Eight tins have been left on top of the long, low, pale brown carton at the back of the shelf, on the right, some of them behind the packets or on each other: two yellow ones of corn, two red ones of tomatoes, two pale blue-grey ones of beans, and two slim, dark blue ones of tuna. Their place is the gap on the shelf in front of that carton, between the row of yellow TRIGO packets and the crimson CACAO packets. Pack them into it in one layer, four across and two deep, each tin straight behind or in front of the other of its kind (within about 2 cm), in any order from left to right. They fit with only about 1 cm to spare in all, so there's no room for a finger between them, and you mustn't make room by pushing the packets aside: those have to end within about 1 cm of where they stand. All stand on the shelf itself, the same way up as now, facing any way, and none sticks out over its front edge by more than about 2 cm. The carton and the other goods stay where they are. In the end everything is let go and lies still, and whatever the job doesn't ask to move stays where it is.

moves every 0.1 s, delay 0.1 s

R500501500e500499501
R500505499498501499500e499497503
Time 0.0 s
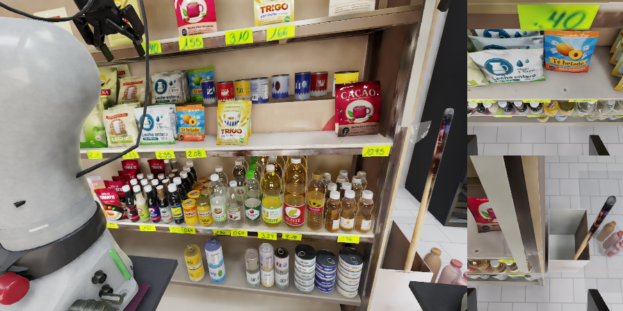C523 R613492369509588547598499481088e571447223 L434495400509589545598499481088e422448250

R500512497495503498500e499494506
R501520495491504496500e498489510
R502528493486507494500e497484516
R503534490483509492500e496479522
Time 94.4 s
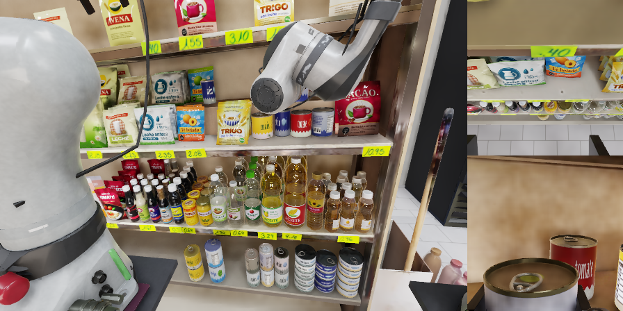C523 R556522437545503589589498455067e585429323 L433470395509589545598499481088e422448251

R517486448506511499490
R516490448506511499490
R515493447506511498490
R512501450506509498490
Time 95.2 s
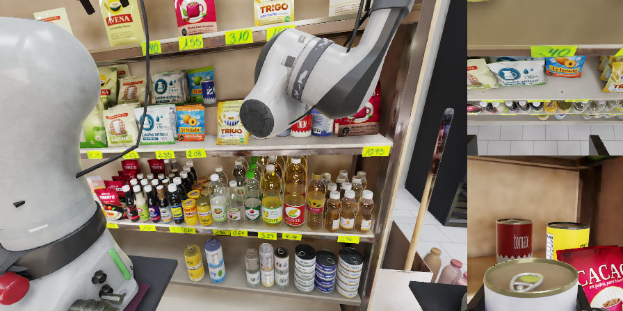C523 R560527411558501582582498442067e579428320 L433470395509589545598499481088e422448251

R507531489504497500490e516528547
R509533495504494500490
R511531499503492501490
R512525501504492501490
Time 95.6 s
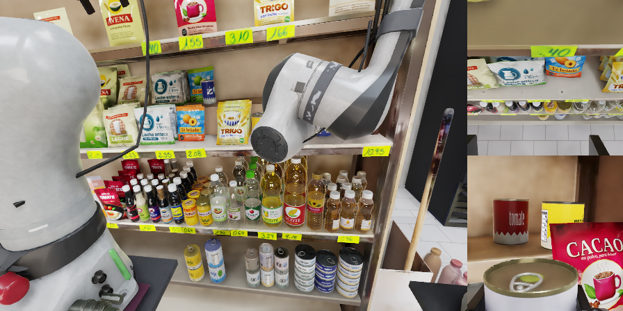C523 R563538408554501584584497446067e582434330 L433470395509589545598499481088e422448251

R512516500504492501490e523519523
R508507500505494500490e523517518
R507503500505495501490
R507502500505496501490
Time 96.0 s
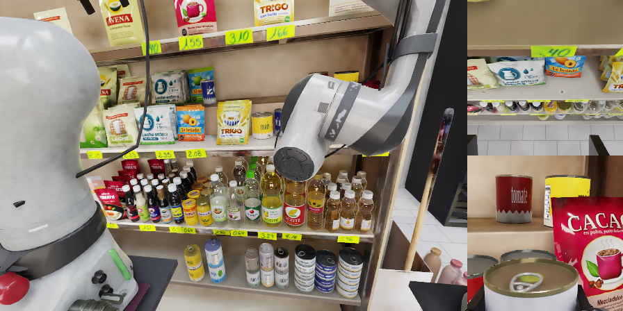C523 R566546408548502588588497452067e587439337 L433470395509589545598499481088e422448251

R506500501505497501490e524515513
R506498500505497501490e526516513
R507499500504498501490
R507500500504498500490
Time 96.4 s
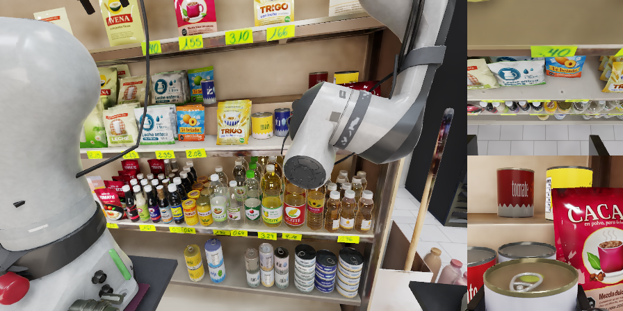C523 R567549409545501589589499455067e592443340 L433470395509589545598499481088e422448251

R505498500503498500490e528517510
R503498499503498500490e523514508
R503497498
R503498497
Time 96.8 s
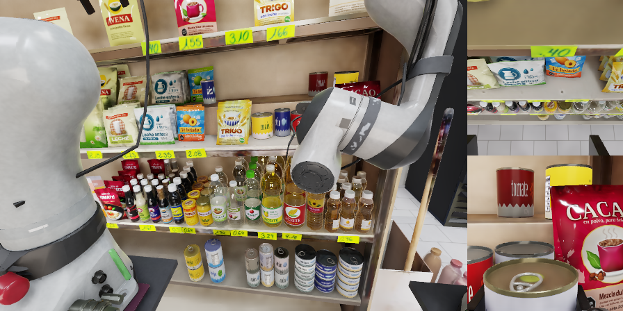C523 R568550410543499590590500457067e596446342 L433470395509589545598499481088e422448251

R501497497
R500497497
R501497497
R500497497
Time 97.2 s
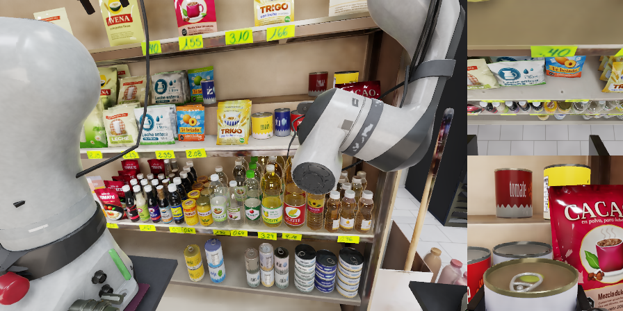C523 R569550409543499590590500457067e599447343 L433470395509589545598499481088e422448251

R500497498
R500497500
R499497501
R499497501
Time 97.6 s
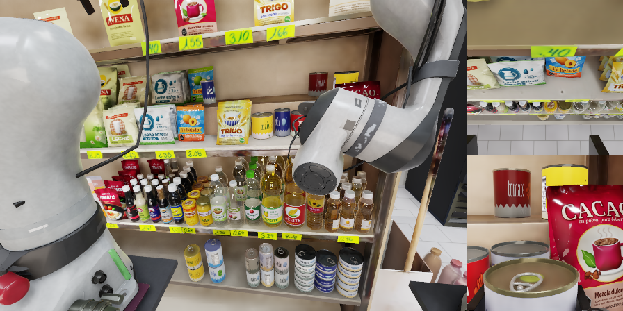C523 R569549408543499590590500457067e600448343 L433470395509589545598499481088e422448251

R499498501
R499498501
R499498501
R499498501
R499498501
R499498501
R499498501
R499498501500500499517
R499498501500500499517
R499498501500500499517
R499500501500500500513
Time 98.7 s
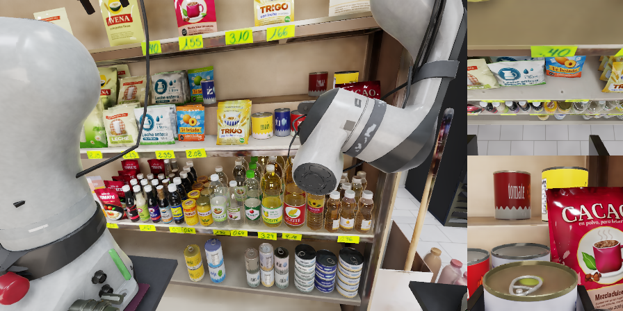C523 R569549409543498590590500457076e600448343 L433470395509589545598499481088e422448251

R500502501
R501503501
R502503501
R502503500
R502503500
R502503500
R501503500
R502503500
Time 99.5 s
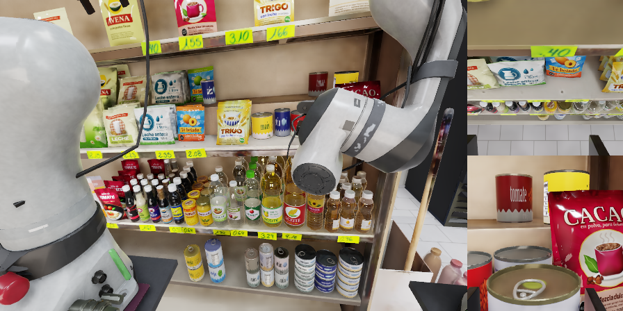C523 R568548409543498590590501457084e600448343 L433470395509589545598499481088e422448251

R496506487498501500500
R490508475
R489508473e509521515
R486511470498500502500e515531520
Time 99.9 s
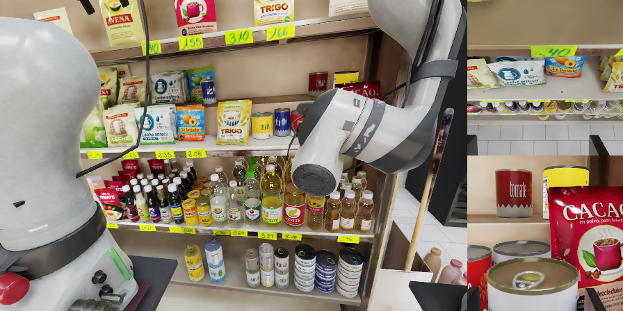C523 R567550407543499590590499457084e599449344 L433470395509589545598499481088e422448251

R489515470497501503500
R492518472496502503500
R493515476497502503500e524542521
R495509483498502502500e522535517
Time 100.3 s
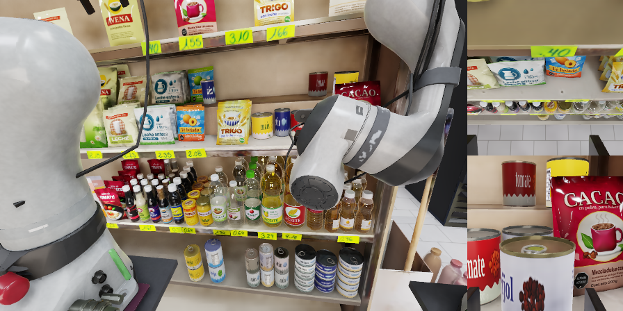C523 R564553400542502591591499458084e600454348 L433470395509589545598499481088e422448251

R496505488
R499502497500502502460
R500499503500501501460
R500497504501501501460
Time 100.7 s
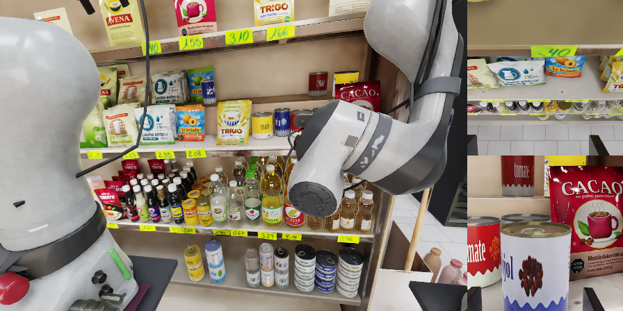C523 R564556398543504590590499457077e602459351 L433470395509589545598499481088e422448251

R501497506501501501468e524517502
R501498507501501501477e524517502
R503499508500501502487
R504501507
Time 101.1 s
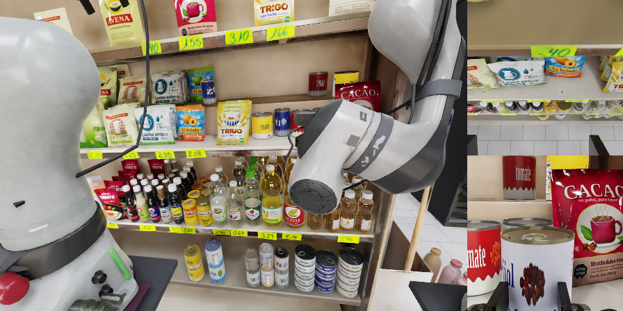C523 R564555400542503591591499458041e605459350 L433470395509589545598499481088e422448251

R503501506
R500501504
R498501503
R497501502
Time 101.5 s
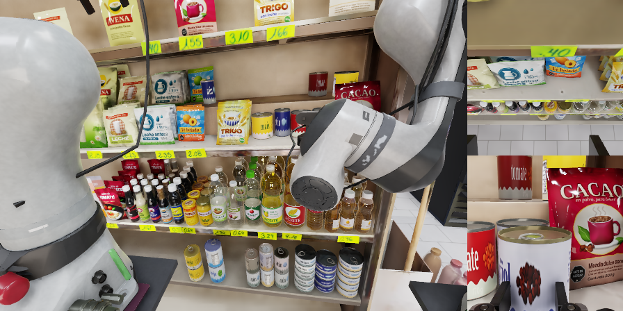C523 R566555401543503590590499457040e607460350 L433470395509589545598499481088e422448251

R497501501
R497500501
R497500501
R498501501
hold
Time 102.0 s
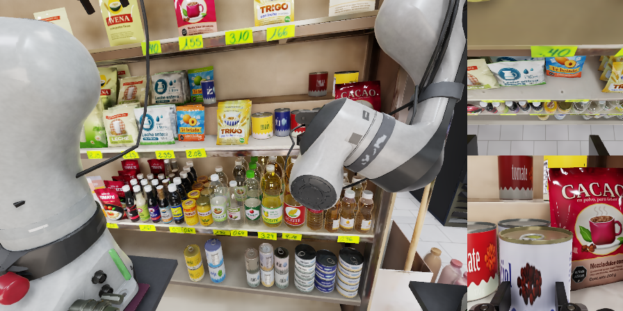C523 R565555401543503590590499457040e608461350 L433470395509589545598499481088e422448251

hold
hold
hold
R500498499
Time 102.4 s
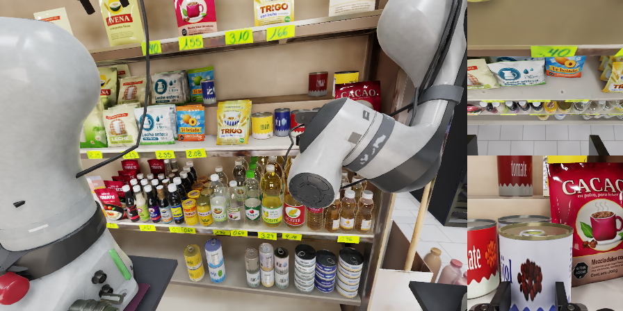C523 R565556402543505590590500457040e610462350 L433470395509589545598499481088e422448251

R500497499
R500497499
R500498499
hold
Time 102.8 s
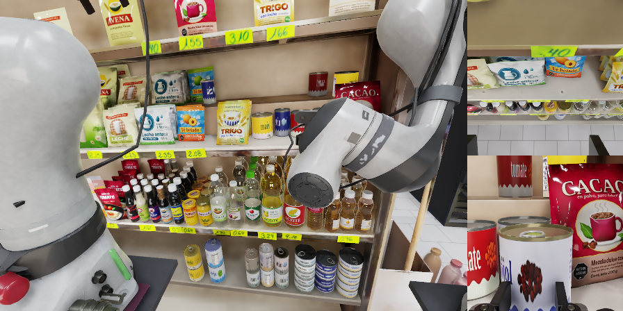C523 R565555402543504590590500456040e610462350 L433470395509589545598499481088e422448251

hold
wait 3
R499500495500500499500
R498500492501502499500
R497499489501503499500
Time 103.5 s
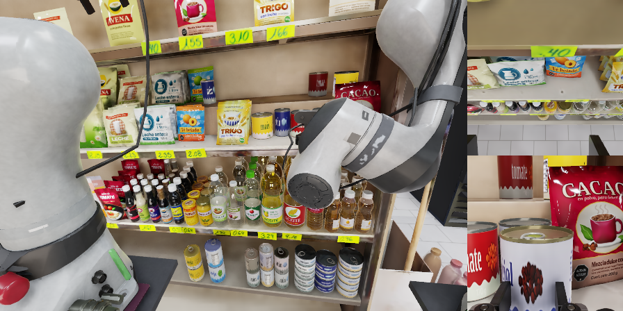C523 R565555402543503590590500457040e610463351 L433470395509589545598499481088e422448251

R497500488500504499500
R496495487499507500500
R494488487499510500500e503526511
R491472495498514501539e508524508
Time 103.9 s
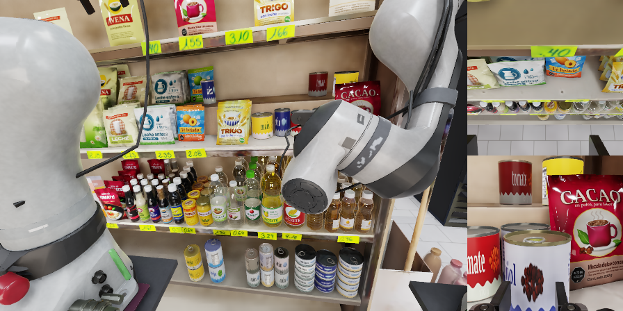C523 R563553398546501589589500454040e608466353 L433470395509589545598499481088e422448251

R488460503497517502539
R490456521497517502537
R493455535498516501528
R500464544499512500518
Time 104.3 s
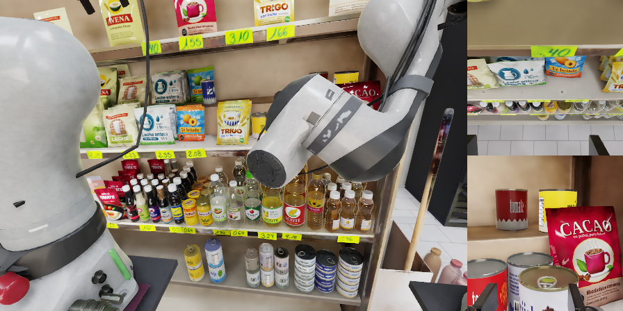C523 R558539399555500583583500445065e609469354 L433470395509589545598499481088e422448251

R504472546500509499509
R505479546501506499500
R503487536501503499500
R503485539
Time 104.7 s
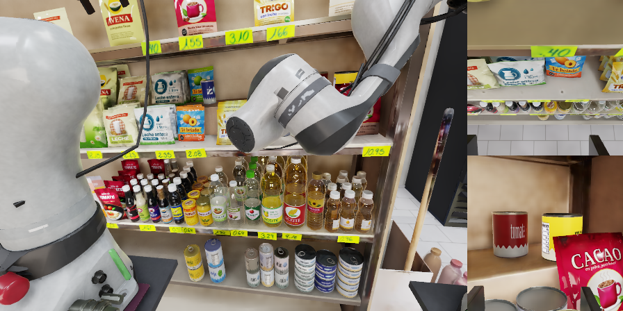C523 R558531411563499577577500437079e609468353 L433470395509589545598499481088e422448251

R503484544502500498500
R505481551502500497500
R506484543502500497500
R509487544
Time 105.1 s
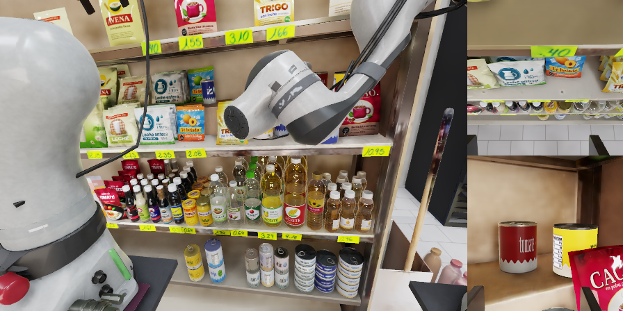C523 R558527421565498576576500435079e610466352 L433470395509589545598499481088e422448251

R510489543
R510490543
R511491540e498484492
R508493530e496486493
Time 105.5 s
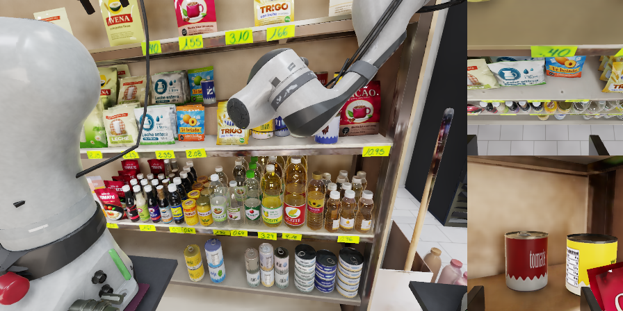C523 R560524431565497576576500435079e610464351 L433470395509589545598499481088e422448251

R507493526
R506494523501499499500
R506495522
R506495521
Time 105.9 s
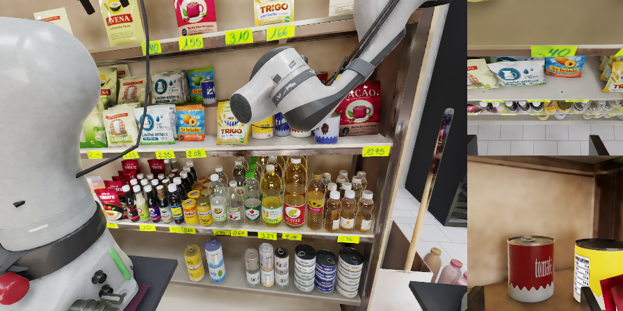C523 R562523436566497575575500434079e610463350 L433470395509589545598499481088e422448251

R506496520
R506496520
R506496519
R507496519
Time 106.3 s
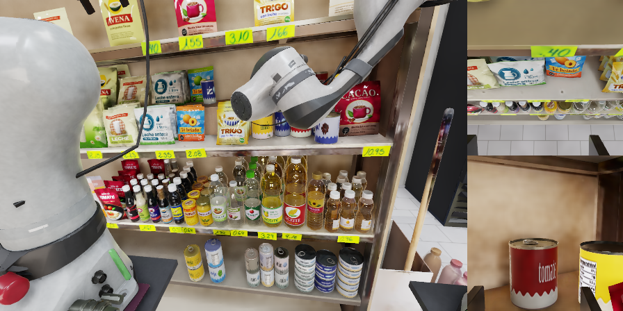C523 R563523439566497575575500434079e611463350 L433470395509589545598499481088e422448251

R506496516
R505497513
R503497511
R502497510
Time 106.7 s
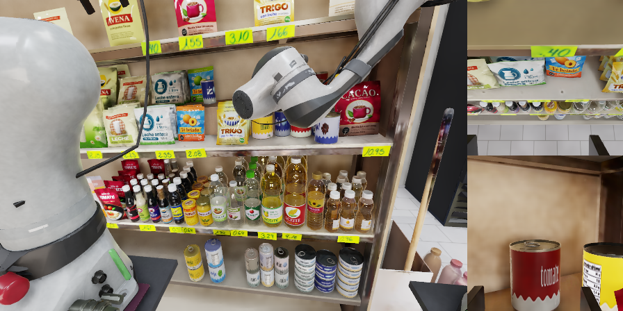C523 R564523441566497575575500434079e611463350 L433470395509589545598499481088e422448251

R502497509
R502497509
R503497508
R502497505
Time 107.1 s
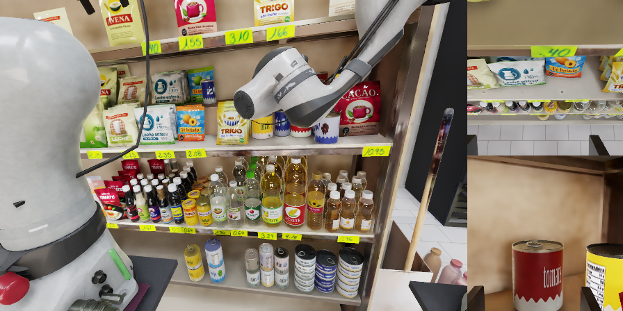C523 R564522443565497575576500434079e611462350 L433470395509589545598499481088e422448251

R501498503
hold
hold
R500502499
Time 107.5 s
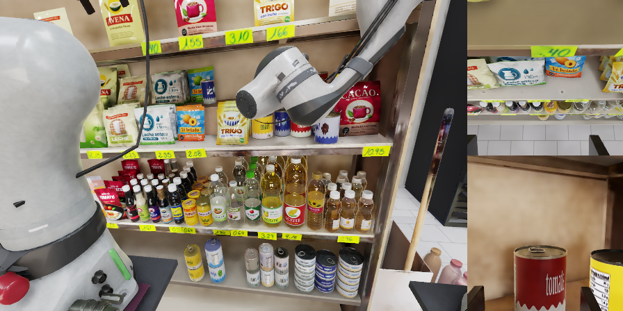C523 R565521444565495576576499435079e610461349 L433470395509589545598499481088e422448251

R500502499
R500502498
R500502498
R500502498
R500502498
R500502498
R500502498
R500502499
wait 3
Re491490497
Re482479493
Re472469489
R499495500e462460484
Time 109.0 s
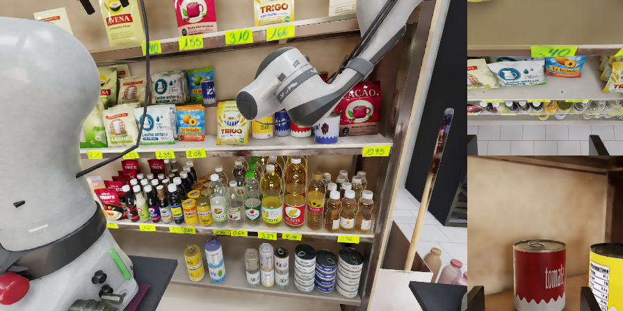C523 R565524444565497576576500435079e609459349 L433470395509589545598499481088e422448251

R498488501e456455481
R498485502e454456478
R499488501e455460477
R501495500e457467477
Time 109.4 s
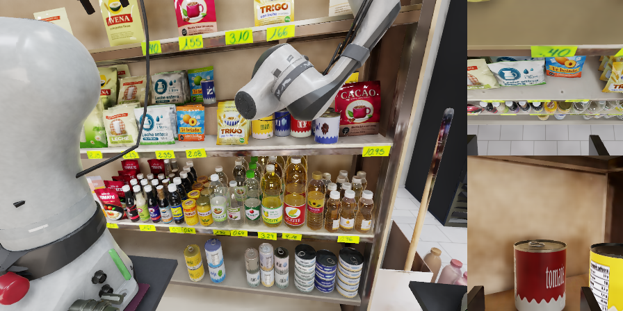C523 R564522444565496576576500435079e599449344 L433470395509589545598499481088e422448251

R502503499
R502508498
R502513498
R502516499497500501500
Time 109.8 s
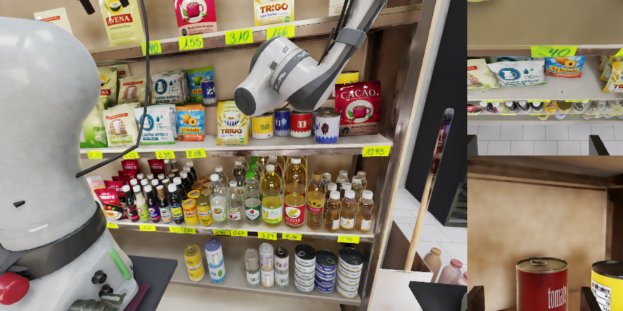C523 R564518444565493576576501435079e589441338 L433470395509589545598499481088e422448251

R502515498497500501500
R499512498
R498508499
R498504500
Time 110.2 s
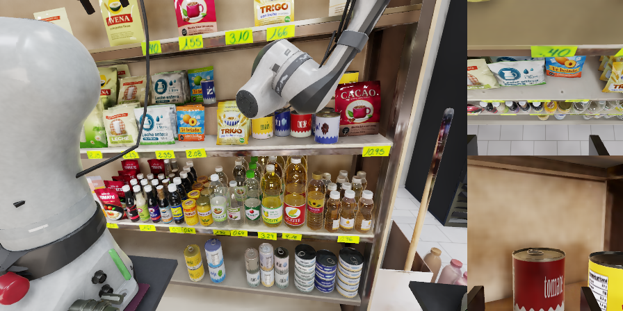C523 R565521444565495576576500435079e589441339 L433470395509589545598499481088e422448251

hold
R498498501
R498496501
R499496501
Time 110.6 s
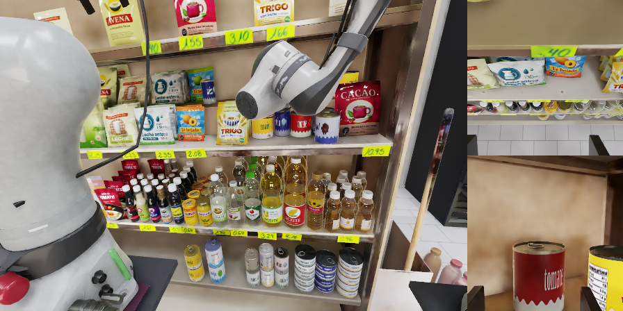C523 R565523443565496576576499435079e589442339 L433470395509589545598499481088e422448251

R500497501
R501497501
R502498501
R502498501
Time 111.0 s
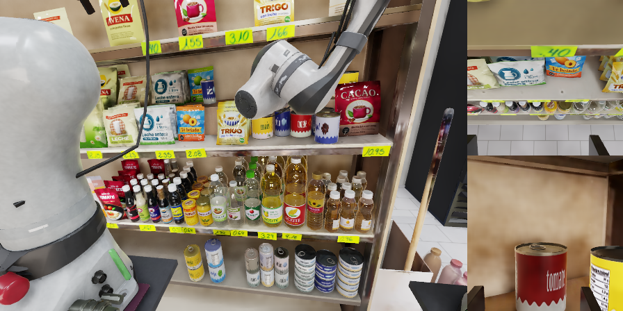C523 R564522444564496576576500435079e589442339 L433470395509589545598499481088e422448251

hold
hold
hold
hold
